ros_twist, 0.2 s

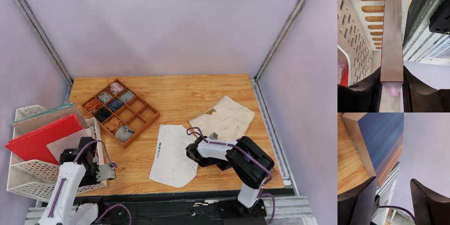R 190 -302 83, 27 -84 -46, 19 -43 88, 50. L 111 380 120, -8 25 -97, -97 -23 2, 21. Camera -90 32 979, 52 -4 -85, -4 -100 2

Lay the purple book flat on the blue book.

right_twist: {linear: {x: -0.007, y: 0.012, z: 0.024}, angular: {x: 0.01, y: 0.00, z: 0.10}}
right_gripper: {position: 0.050}
left_twist: {linear: {x: 0.000, y: 0.000, z: 0.000}, angular: {x: 0.00, y: 0.00, z: 0.00}}
left_gripper: {position: 0.000}
